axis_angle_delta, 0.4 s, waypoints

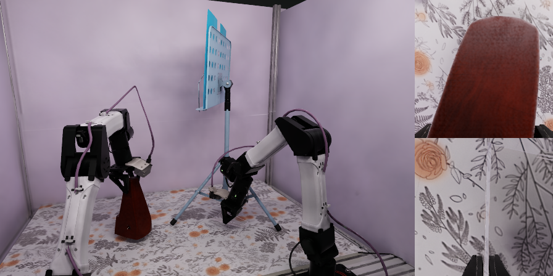R 335 -169 43, 25 25 -94, 69 -72 -1, 2. L 406 159 191, 4 -18 -98, -76 63 -15, 53. Camera -486 170 531, 93 -30 -20, -31 -95 0

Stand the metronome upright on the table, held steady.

right position: -0.3 -0.1 -0.2; rotation: -0.15 0.98 -0.15 0.3; gripper: 0.0
left position: -0.5 1.7 0.0; rotation: 0.00 -0.03 1.00 18.6; gripper: 4.1
